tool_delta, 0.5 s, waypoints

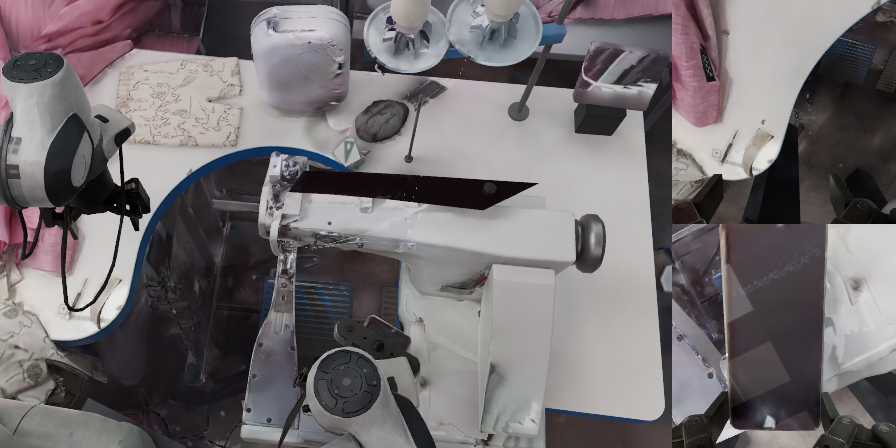R 11 1092 141, 1 100 5, 86 2 -52, 76. L -354 1054 404, -1 98 -20, 98 4 17, 88. Camera 1200, 0 93 37, 100 0 0

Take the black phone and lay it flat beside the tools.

R492441484503504454460 L488577479488502463499
